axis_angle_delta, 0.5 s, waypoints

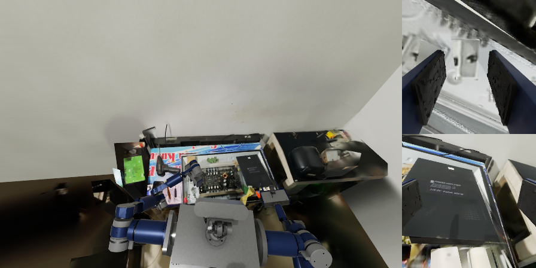R 391 -390 153, 94 2 -35, 12 -96 27, 86. L 402 131 20, 0 2 -100, -75 -66 -1, 37. Camera -90 54 1206, 64 4 -77, 7 -100 1

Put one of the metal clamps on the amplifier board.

right position: 0.0 0.0 0.0; rotation: 0.24 0.96 0.17 0.2
left position: -0.4 -0.1 0.0; rotation: -0.58 0.09 -0.81 0.6; gripper: 0.0
